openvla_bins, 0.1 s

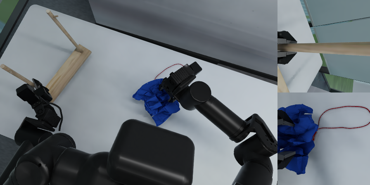R 127 8 977, -14 33 93, 60 78 -19, 54. L -460 -38 926, -55 -63 55, 81 -57 14, 15. Camera 1122, 0 -24 -97

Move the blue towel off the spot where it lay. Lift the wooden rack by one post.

107 125 132 128 130 133 35 128 128 128 128 128 128 0
